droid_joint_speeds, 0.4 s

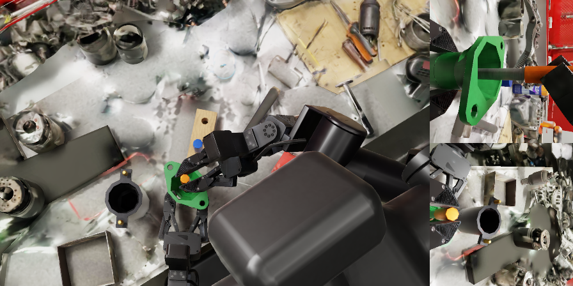R joints 8 -26 35 -141 19 55 55, 258 49 195, 14 75 -65, 98 -21 -3, 19. L joints 30 20 -25 -84 -1 -32 -2, 260 51 51, 81 -53 -26, -54 -84 0, 50. Camera 99 71 1203, 19 -11 -98, -49 -87 0

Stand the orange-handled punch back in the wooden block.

[-0.28, -0.03, -0.23, -0.17, -0.08, 0.28, 0.32, 0.88, 0.00, 0.00, 0.00, 0.00, 0.00, 0.00, 0.00, 0.93]
